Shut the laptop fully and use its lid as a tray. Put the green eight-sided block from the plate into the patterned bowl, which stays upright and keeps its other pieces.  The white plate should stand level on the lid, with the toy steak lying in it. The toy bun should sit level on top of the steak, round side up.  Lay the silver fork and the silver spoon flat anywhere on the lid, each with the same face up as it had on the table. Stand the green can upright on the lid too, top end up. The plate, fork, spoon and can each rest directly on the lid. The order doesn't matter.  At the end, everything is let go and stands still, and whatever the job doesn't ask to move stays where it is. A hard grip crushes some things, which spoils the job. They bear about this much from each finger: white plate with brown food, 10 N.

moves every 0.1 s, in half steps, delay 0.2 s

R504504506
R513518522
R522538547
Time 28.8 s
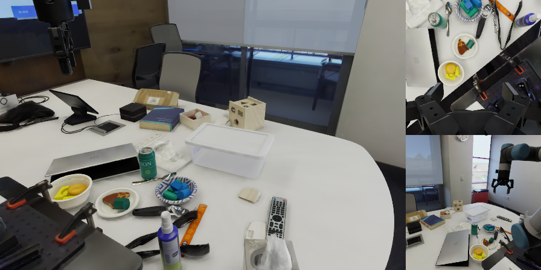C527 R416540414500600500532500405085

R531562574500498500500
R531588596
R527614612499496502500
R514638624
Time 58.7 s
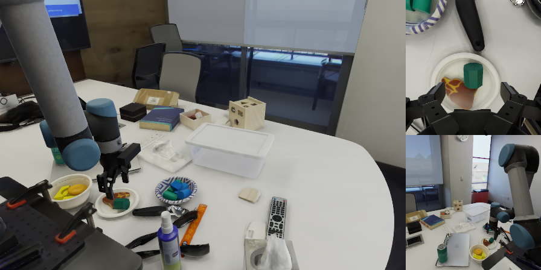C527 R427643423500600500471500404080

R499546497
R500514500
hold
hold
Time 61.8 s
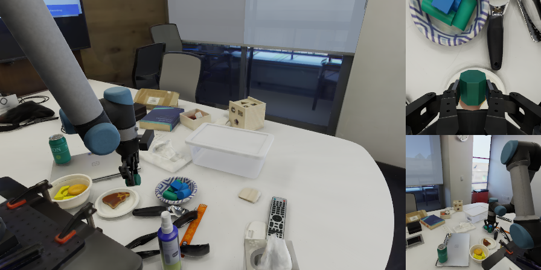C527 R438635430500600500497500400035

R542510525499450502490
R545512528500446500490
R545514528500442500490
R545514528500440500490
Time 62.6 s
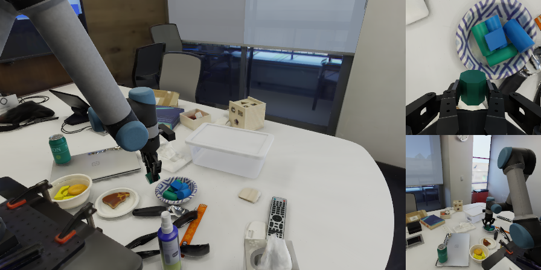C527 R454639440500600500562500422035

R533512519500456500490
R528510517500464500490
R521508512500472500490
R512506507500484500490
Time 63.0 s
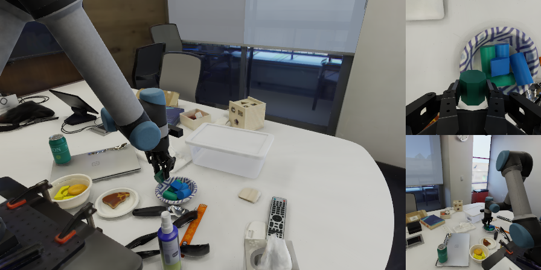C527 R460641444500600500582500443035

R506504502499492502490
hold
hold
hold
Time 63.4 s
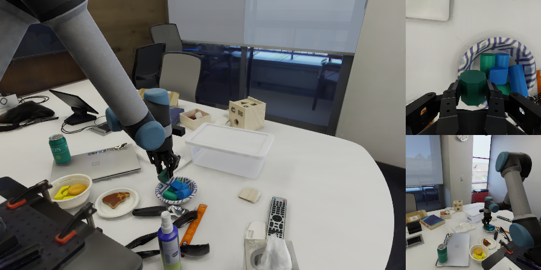C527 R462642444500600500586500449035

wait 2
R502510501
R502526501
R500534500
R500522500
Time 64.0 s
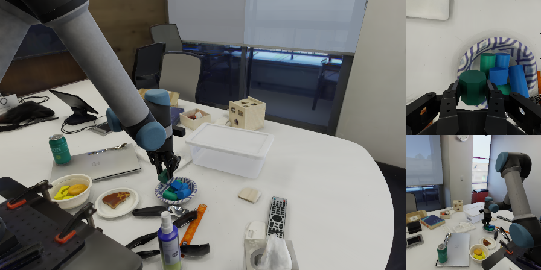C527 R462643444499600500586500449035

R500506500
hold
hold
hold
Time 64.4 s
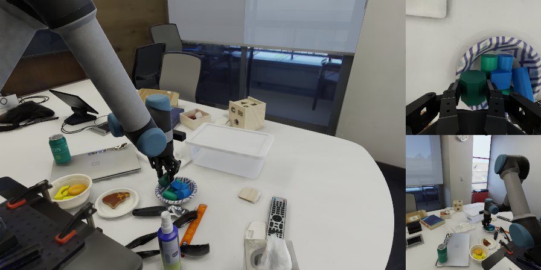C527 R462646444499600500586500449035

R500502500
R500504500
R500506500
R500506500
R500506500
R500506500
R502506501
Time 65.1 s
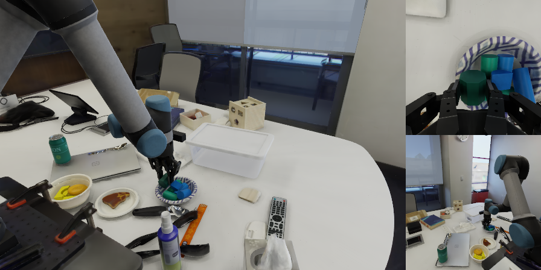C527 R462647444499600500586500449035

R502504501
hold
hold
hold
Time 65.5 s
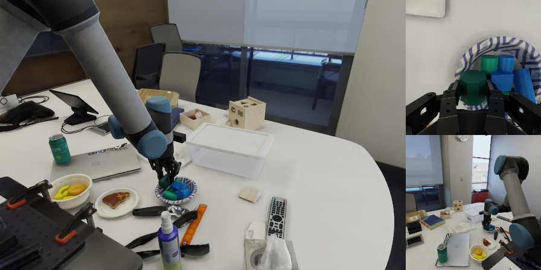C527 R462648444499600500586500449035

R500500500501500498514
R500500500500500500509
R498470499500500500509
R498440499
R487426490496492500500
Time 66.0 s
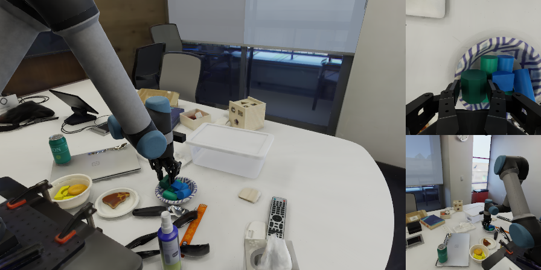C527 R462648444500600500586500449042

R474434479490482503500
R475462482493484502500
R488482491497494501500
hold
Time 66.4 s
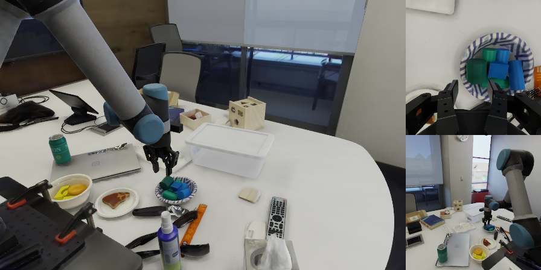C527 R459636442498600496590500456044

hold
R480510486498496499500
R432538450493488502500
R371566402489478502500
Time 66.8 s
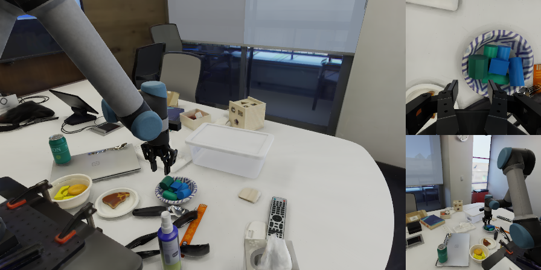C527 R458636442498600496590500456044

R323574364485472505500
R308558348484468507500
R327532360484472507500
R380514401490480505500
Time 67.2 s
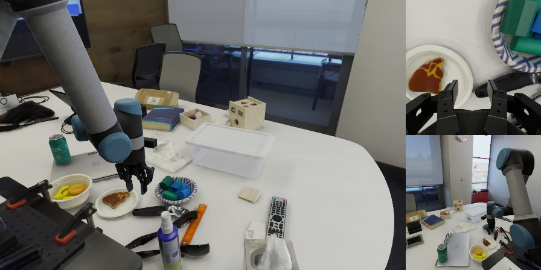C527 R435646424497599489595499468044

R443504454495490502500
R484502487
hold
hold
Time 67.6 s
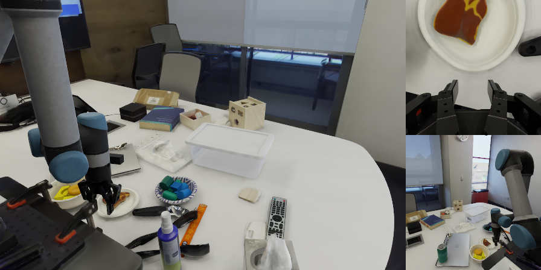C527 R416649408496598483598500480044

hold
R498512499500500500526
R498524499500502500526
R498532499500502500525
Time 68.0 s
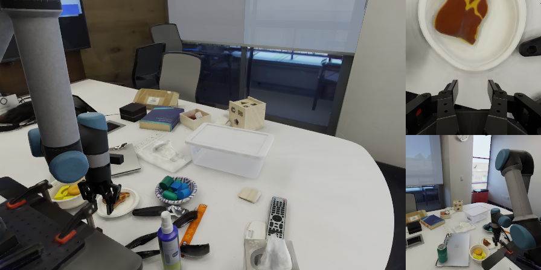C527 R416650408496598483598500480045

R499532502500502500512
R499526502
R499526502
R500524500
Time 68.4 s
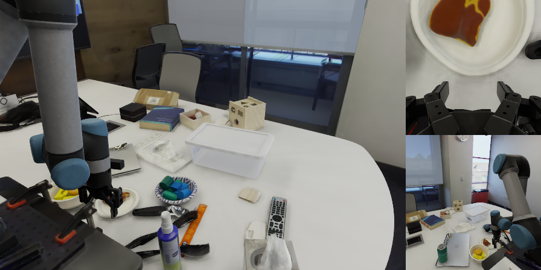C527 R415655408496598483598500479070

R503522510
R506514517
R508506529
R507502531
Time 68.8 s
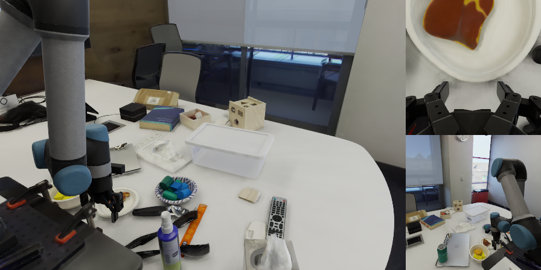C527 R415659409496598483598500479070

R508500535
R508500535
R508498533
R509498531
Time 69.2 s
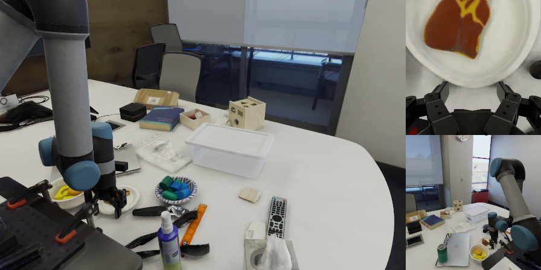C527 R416659414496598483598501479070

R510498534
R510498536
R508496535
R509496531
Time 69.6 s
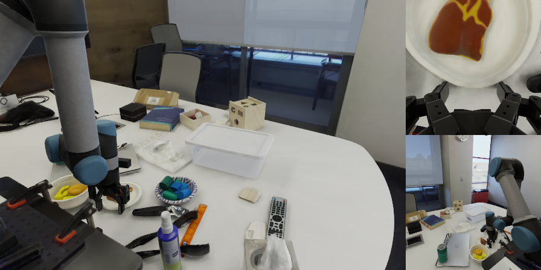C527 R418660420496598482598501479070

R506496522
R505498519
R504498517
R505496515
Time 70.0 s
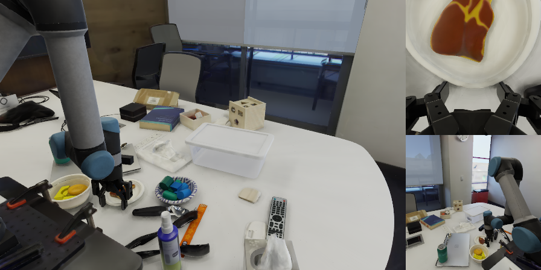C527 R419659423496598482598501479070

R503496508
R500462496
R498428489
R499436491
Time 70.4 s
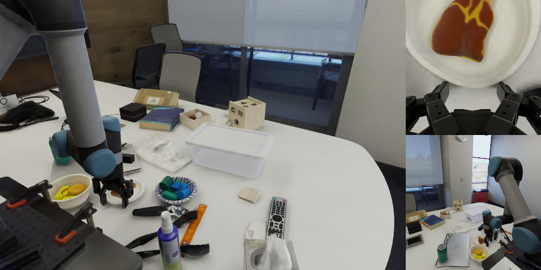C527 R419659425496598482598501479070

R501472498
hold
hold
R532462506505508504500
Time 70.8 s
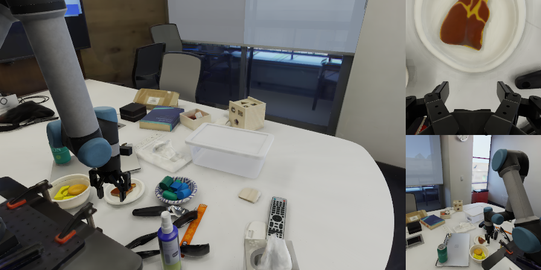C527 R419651423496598483598500479070

R562426511510516508500
R556434511510514506500
R524470505506506502500
hold
hold
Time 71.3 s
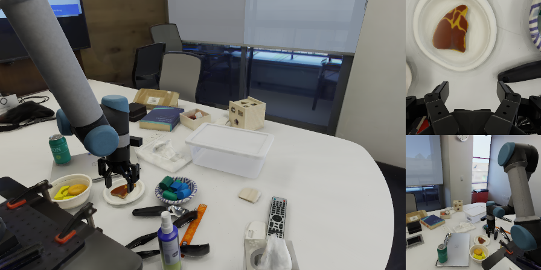C527 R426641425491599488596505472070

R504502501503504503500
R507510503510516513500
R513520505518530524500
R520526508528546532500
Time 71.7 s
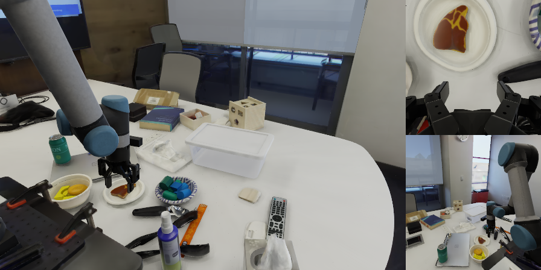C527 R427642425488599490595508470070

R530522512535554537500
R540514513539558537500
R547504512539554532500
R546500509531546525500
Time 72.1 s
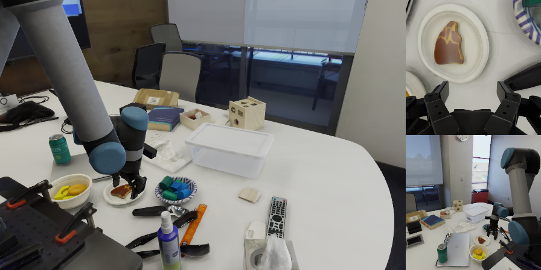C527 R431646427468593517577536447070

R535498505521532517500
R516498502510514508500
R506500500
hold
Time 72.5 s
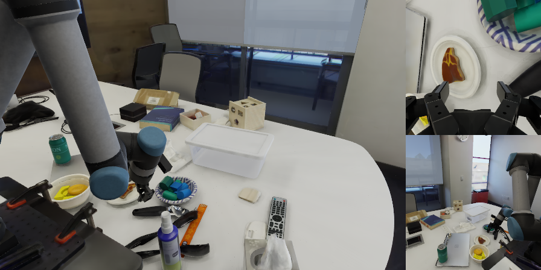C527 R437645428464585538559552439070

hold
hold
hold
R497512501500502500460
R495524502500502500460
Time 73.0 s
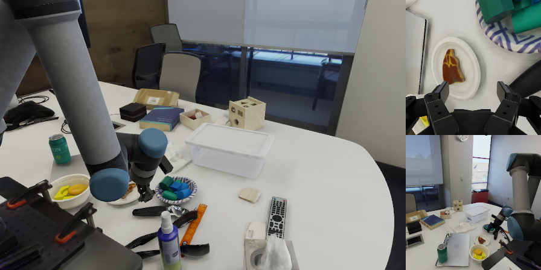C527 R438645428463585538559553439070

R492532503500500500460
R490532503500500500464
R490532503500500500478
R492526503500500500490
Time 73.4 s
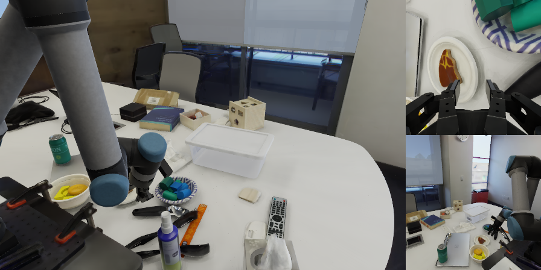C527 R437649428464585539558553438032

R491522507
R492522510
R492520510
R493516508
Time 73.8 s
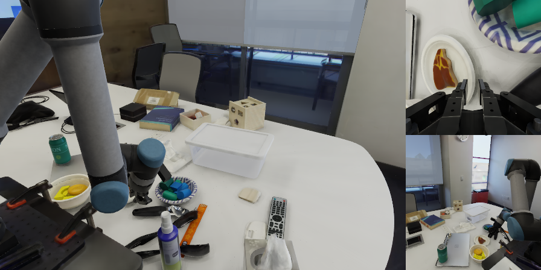C527 R435654429464585539558553438017

R489508511
R485504516
R485492518506500507500
R485482518511500511500
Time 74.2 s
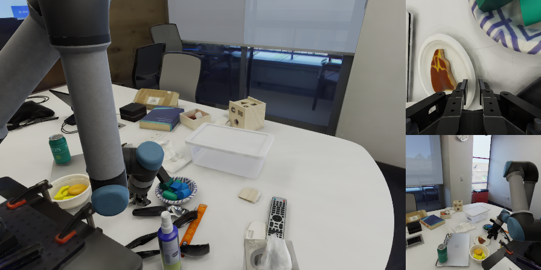C527 R434657431464585539558553438017

R485474518517500517500
R484474519519500516500
R485474518521500519500
R486474518521500517500
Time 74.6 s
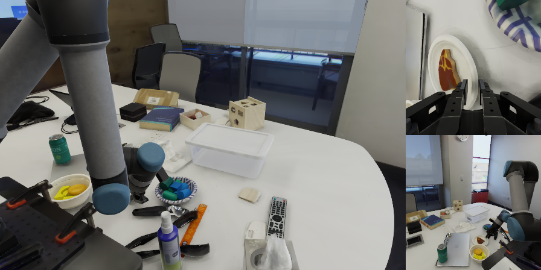C527 R430653434456577545553563444017

R487474516519500518500
R487476516518500515500
R490488515512500509500
R492498514507500505500
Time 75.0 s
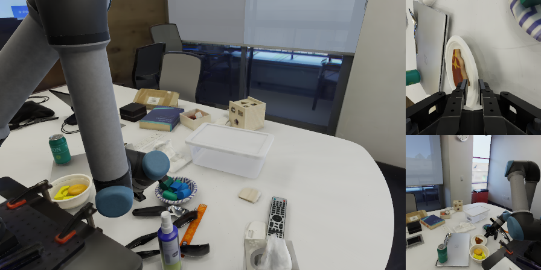C527 R428649437449567553546574451017

R493504512
R492504510
R492504510
R490506509502500501500
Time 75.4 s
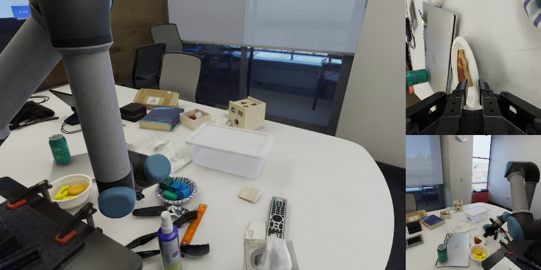C527 R426649439446563556544577454017

R490504509
R493504508
R493504506501500503500
R493504506
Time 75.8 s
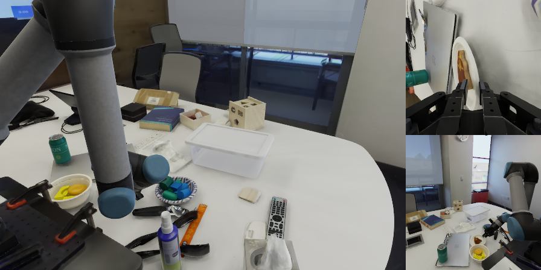C527 R425649441446563556543578455017

R494502504
R494502504
R496502505
R494504504502500501500
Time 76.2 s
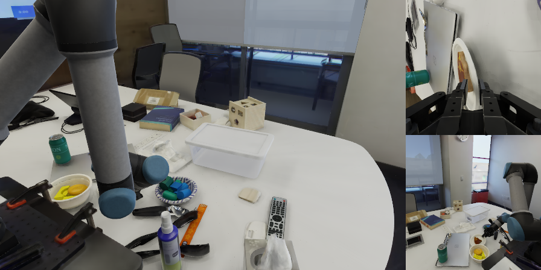C527 R424650441446562557543578455017

R494504504
R494504504504502501500
R494502504
R495502502
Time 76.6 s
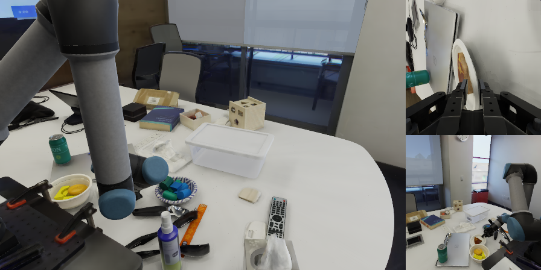C527 R423651442446561557542579456017

R495504502501500503500
R495504502
R494504504
R495502502
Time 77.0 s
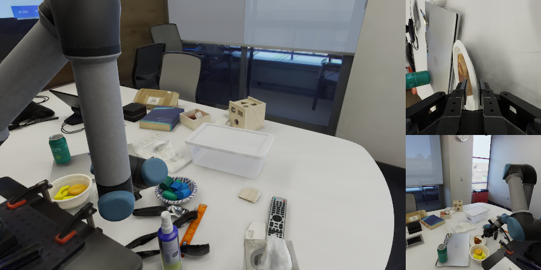C527 R423651443445560558541580456017

R497502503
hold
hold
hold
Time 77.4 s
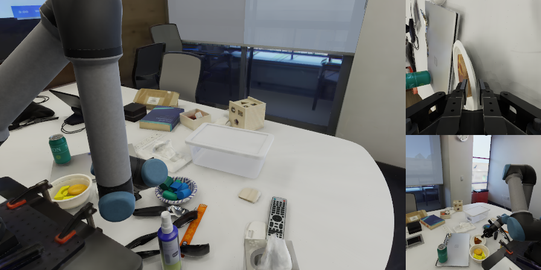C527 R423651443445560558541580456017

hold
R498500499502500501493
R498498499502500501493
R501498498506500507494
R501498496510500513500
R506492496516500515500
R507488494518500515500
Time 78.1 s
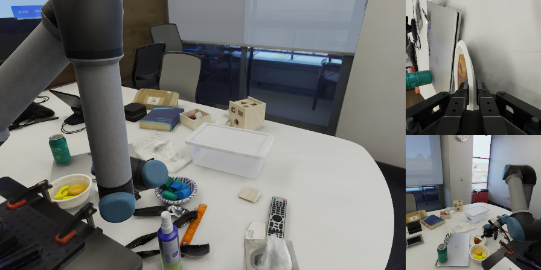C527 R422651443443556560538583459010

R517466496513500510500
R522448498510500508500
R500430515503490499500
R476426529498480495500
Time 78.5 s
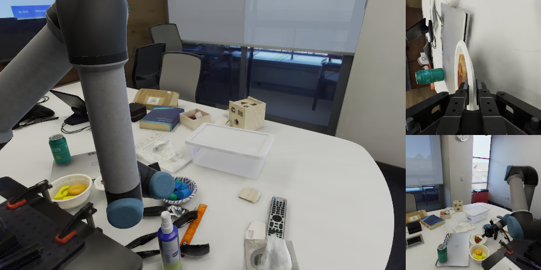C527 R424646442439546564531589466010

R457424539495474490500
R455422538495474492500
R471450525496484494500
R491476512498492495500
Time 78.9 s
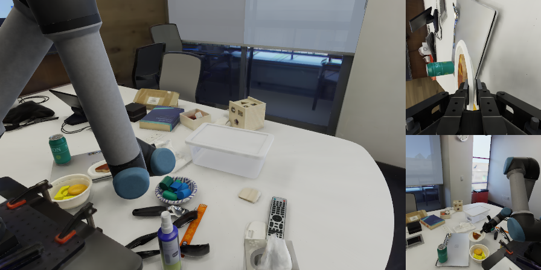C527 R418633448432549555538587469010

R504498500
hold
hold
hold
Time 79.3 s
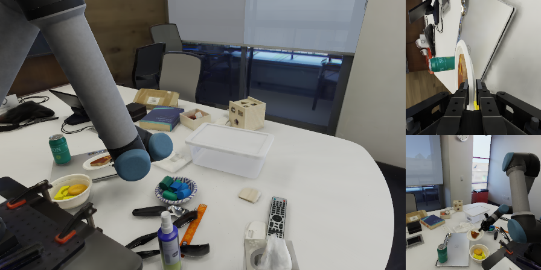C527 R416630449431551552541586470010

R492506514
R462528547497492497500
R420554589493482495500
R380572616492474493500
R354574617494474493500
R354566598498478495500
